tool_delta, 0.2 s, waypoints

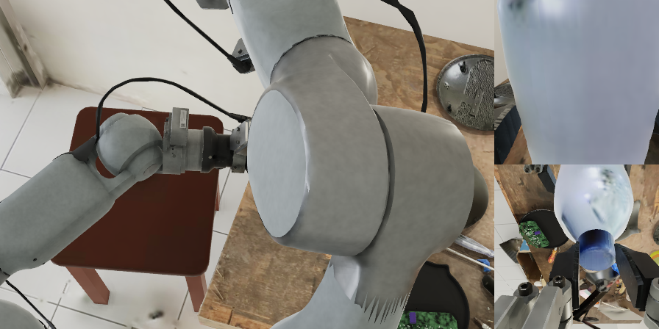R 98 786 438, 38 91 -14, 33 0 94, 31. L 120 925 438, 99 13 0, 0 0 -100, 92. Camera 1112, 0 91 42, 100 0 0

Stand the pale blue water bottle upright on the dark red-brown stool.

R500500500500500500525 L500500500500500500460
